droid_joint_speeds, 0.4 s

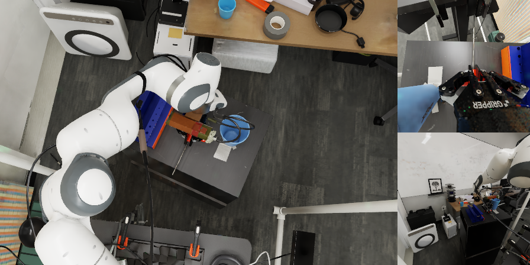R joints 47 66 -61 -100 53 94 -22, 498 -12 28, -51 9 -86, 24 97 -4, 15. Camera 244 -86 1257, 23 4 -97, 16 -99 0

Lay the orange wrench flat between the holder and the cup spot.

[-0.02, 0.01, 0.02, 0.02, 0.01, 0.00, -0.01, 0.53]
